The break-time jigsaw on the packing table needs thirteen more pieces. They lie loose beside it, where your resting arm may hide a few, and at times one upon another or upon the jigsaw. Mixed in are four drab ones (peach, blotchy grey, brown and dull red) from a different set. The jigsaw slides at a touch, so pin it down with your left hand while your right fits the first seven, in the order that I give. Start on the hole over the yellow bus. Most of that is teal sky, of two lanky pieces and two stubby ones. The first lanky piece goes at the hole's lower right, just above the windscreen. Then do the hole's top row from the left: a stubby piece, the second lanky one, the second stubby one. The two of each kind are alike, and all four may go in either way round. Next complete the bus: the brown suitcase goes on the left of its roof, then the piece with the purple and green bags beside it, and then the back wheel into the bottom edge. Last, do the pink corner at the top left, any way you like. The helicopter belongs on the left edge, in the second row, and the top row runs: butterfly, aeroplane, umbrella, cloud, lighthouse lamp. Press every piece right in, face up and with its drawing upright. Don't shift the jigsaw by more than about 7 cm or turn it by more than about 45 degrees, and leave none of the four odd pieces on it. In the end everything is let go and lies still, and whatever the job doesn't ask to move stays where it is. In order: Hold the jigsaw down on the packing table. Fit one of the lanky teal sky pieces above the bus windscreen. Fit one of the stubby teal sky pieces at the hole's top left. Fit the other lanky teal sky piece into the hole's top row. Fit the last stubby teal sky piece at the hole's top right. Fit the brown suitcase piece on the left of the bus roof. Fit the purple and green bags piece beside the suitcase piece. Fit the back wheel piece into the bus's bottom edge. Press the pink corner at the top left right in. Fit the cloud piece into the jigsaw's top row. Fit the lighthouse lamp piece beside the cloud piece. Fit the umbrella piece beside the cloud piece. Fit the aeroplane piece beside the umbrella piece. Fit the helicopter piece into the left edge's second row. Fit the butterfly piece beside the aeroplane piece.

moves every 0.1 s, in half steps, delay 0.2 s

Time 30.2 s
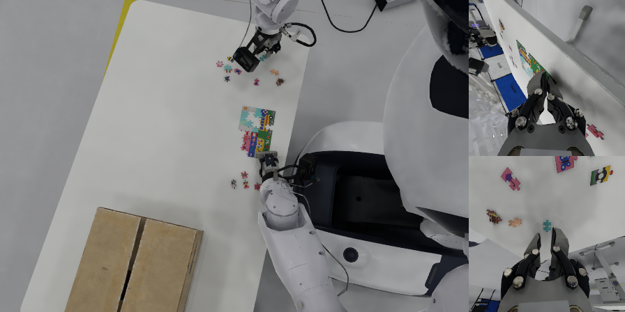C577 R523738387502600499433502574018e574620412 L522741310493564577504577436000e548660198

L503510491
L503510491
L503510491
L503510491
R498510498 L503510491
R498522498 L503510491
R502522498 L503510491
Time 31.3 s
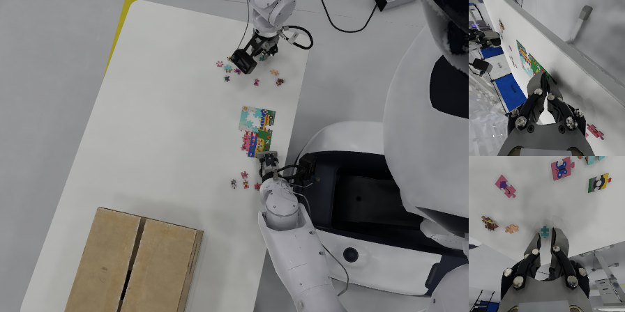C577 R522741386501600499433502574018e572622410 L522741310493564577504577436000e548660198

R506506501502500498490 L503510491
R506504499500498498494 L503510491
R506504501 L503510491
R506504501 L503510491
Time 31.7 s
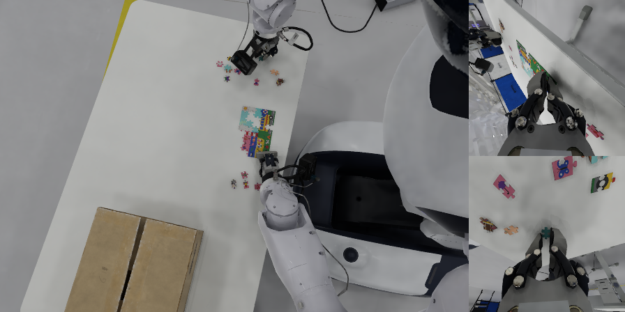C577 R522742386501600499433502574012e571623410 L522741310493564577504577436000e548660198

R506504501 L503510491
R506502501 L503510491
R504500501 L503510491
R504492501 L503510491
R504484499 L503510491
R502478502 L503510491
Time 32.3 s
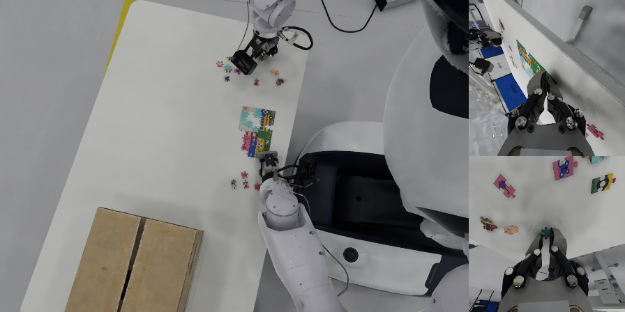C577 R522742386502600499432502574012e572622410 L522741310493564577504577436000e548660198

R500476502 L503510491
R498486502 L503510491
R498494502 L503510491
L503510491
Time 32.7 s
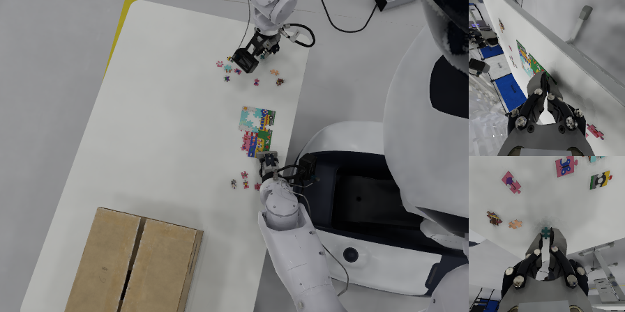C577 R523738386502600499432502573012e573621411 L522741310493564577504577436000e548660198

L503510491
L503510491
L503510491
L503510491
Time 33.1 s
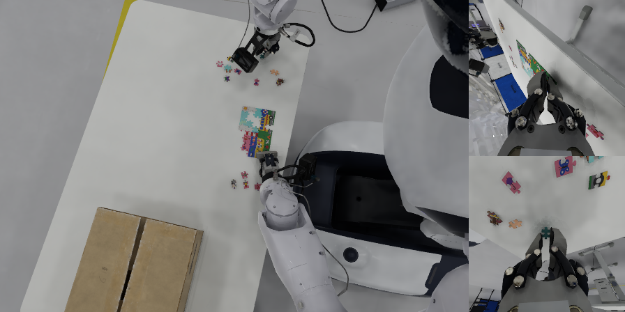C577 R523738386502600499432502573011e573621411 L522741310493564577504577436000e548660198

L503510491
L503510491
L503510491
L503510491
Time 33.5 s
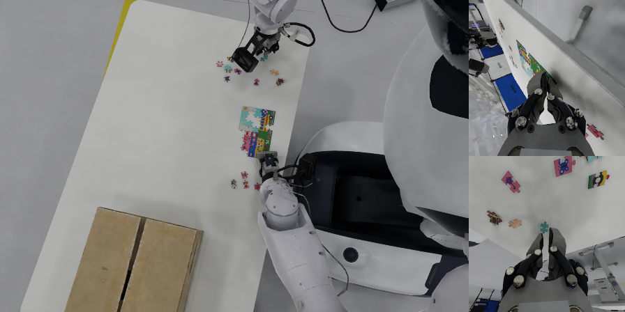C577 R522738387502600499432502574009e573621411 L522741310493564577504577436000e547660198

L503510491
L503510491
R500514500 L503510491
R500524500 L503510491
R504528497 L503510491
R506520497 L503510491
R506502497 L503510491
R504490497 L503510491
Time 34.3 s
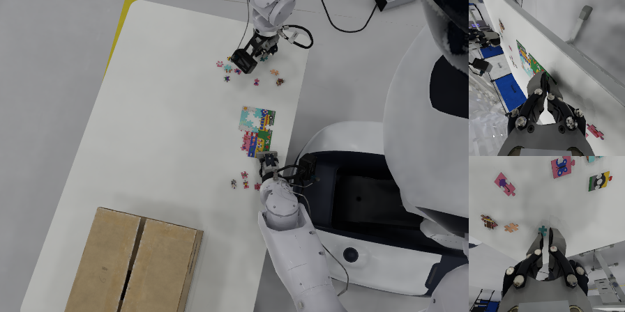C577 R522741387502600499433502574009e572622411 L522741310493564577504577436000e547660198

R502482500 L503510491
R498478502 L503510491
R498486500 L503510491
R498496500 L503510491
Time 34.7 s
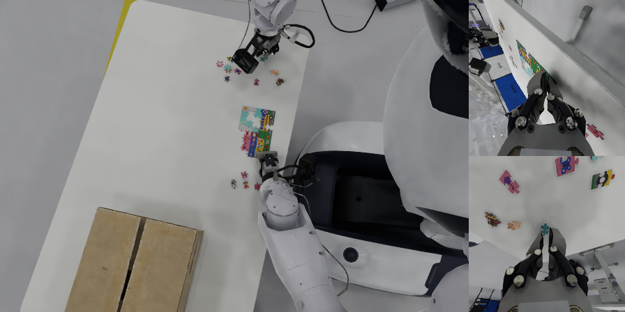C577 R523738386502600499432502574009e573621411 L522741310493564577504577436000e547660198

L503510491
L503510491
L503510491
L503510491
L503510491
L503510491
L503510491
L503510491
L503510491
L503510491
L503510491
R500500498500500500510 L503510491
R500500498500500500510 L503510491
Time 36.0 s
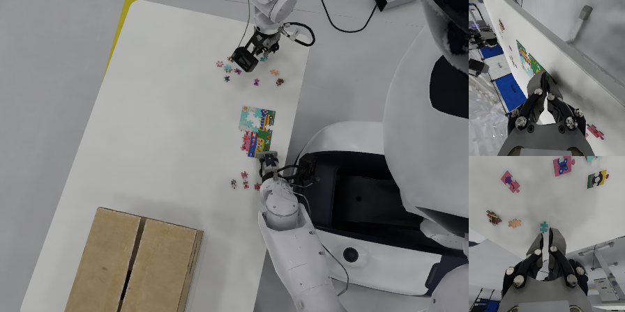C577 R522738387502600499432502574010e573620411 L522741310493564577504577436000e547660198

R500500500500500500507 L503510491
L503510491
L503510491
L503510491
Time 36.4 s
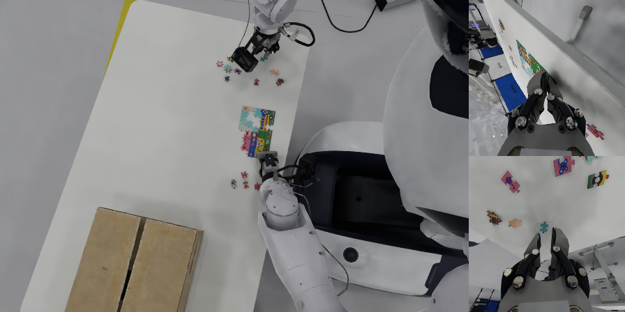C577 R522738387502600499432502574018e573621411 L522741310493564577504577436000e547660198

L503510491
L503510491
L503510491
L503510491
L503510491
L503510491
L503510491
L503510491
L503510491
L503510491
L503510491
L503510491
L503510491
L503510491
R504508497500510500500 L503510491
R506514497500518500500 L503510491
R509516494500518500500 L503510491
R507514495500514500500 L503510491
R505512495498506498500 L503510491
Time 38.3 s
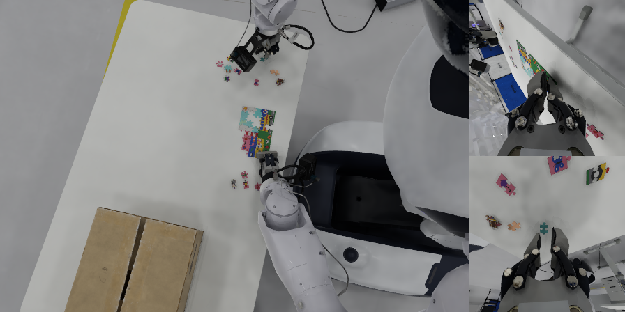C577 R523740387502600499440501580018e573621411 L522741310493564577504577436000e547660198

R501512496 L503510491
R502512498 L503510491
R503510495 L503510491
R504506497 L503510491
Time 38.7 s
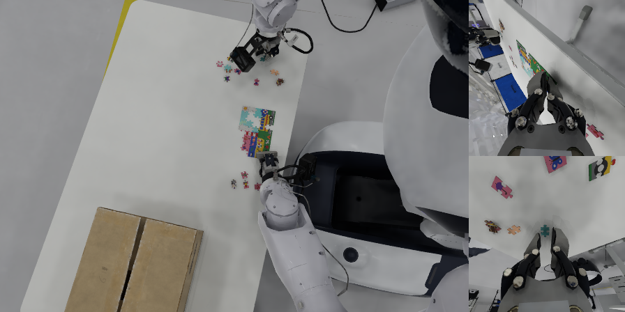C577 R523742386502600498443502582018e573623411 L522741310493564577504577436000e547660198

R504504497 L503510491
R504504497 L503510491
R504504497 L503510491
R504504497 L503510491
R504504497 L503510491
R504504497 L503510491
R504504497 L503510491
R504504497 L503510491
R504504497 L503510491
R504504497 L503510491
R504504497 L503510491
R504504497 L503510491
R504504497500500500490 L503510491
R504504497500500500490 L503510491
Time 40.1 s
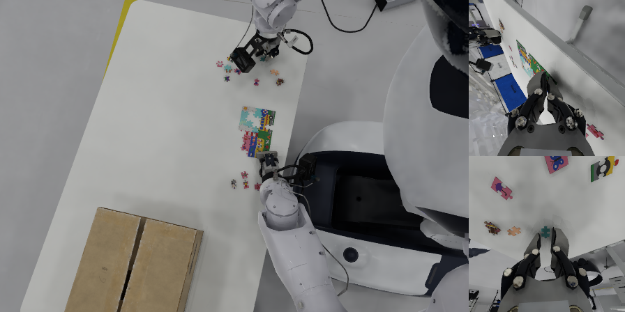C577 R524742386502600498443502582018e573623410 L522741310493564577504577436000e547660198

R503504495500500500494 L503510491
R506504497 L503510491
R506502497 L503510491
R505502495 L503510491
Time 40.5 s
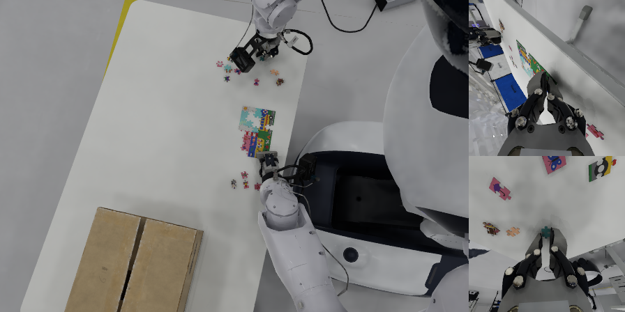C577 R523742386501600499443502582012e573623410 L522741310493564577504577436000e547660198

R503500495 L503510491
R502498498 L503510491
R502490498 L503510491
R500484500 L503510491
R498478502 L503510491
R497474505500500500506 L503510491
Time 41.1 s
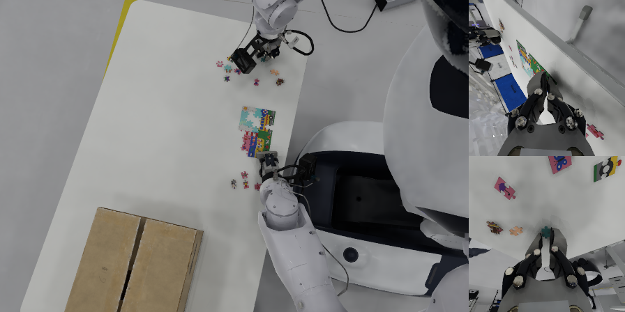C577 R524740385502600499443503582012e573622411 L522741310493564577504577436000e547660198

R495482505 L503510491
R493492505 L503510491
R496496503 L503510491
R496496503 L503510491
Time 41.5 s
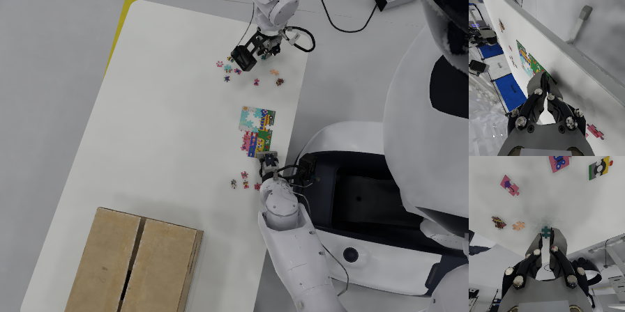C577 R524738385502600498442503582012e574621412 L522741310493564577504577436000e547660198

R496496503 L503510491
R496496503 L503510491
L503510491
L503510491
L503510491
L503510491
L503510491
L503510491
L503510491
R498498486500508500500 L503510491
R493494471500514500500 L503510491
R486494427500528500500 L503510491
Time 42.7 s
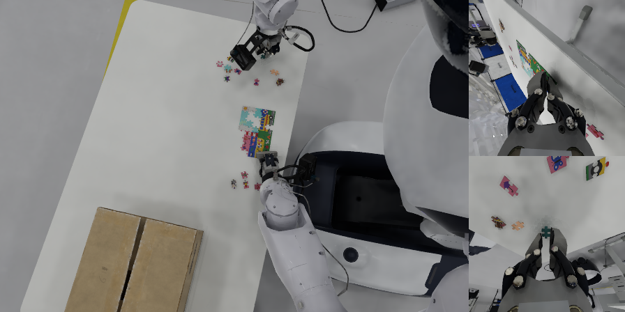C577 R523737385502600499447502584012e573622411 L522741310493564577504577436000e547660198

R481496396498540500500 L503510491
R480500376496542501500 L503510491
R481504380498542500500 L503510491
R480508378498542498500 L503510491
